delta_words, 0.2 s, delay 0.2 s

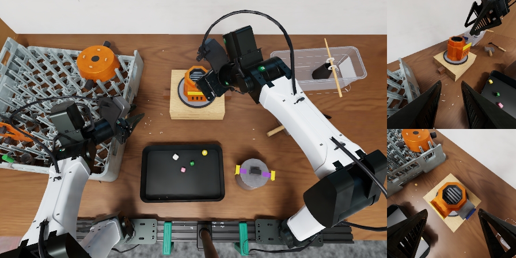R 43 581 366, -45 77 45, 71 0 70, 89. L -166 610 267, 68 37 63, 68 -1 -74, 34. Camera 789, 0 94 33, 100 0 0

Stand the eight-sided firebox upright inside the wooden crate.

R left 2 up 3 away 3 tipaway 0 open 1 L right 0 tipaway 0 open 1
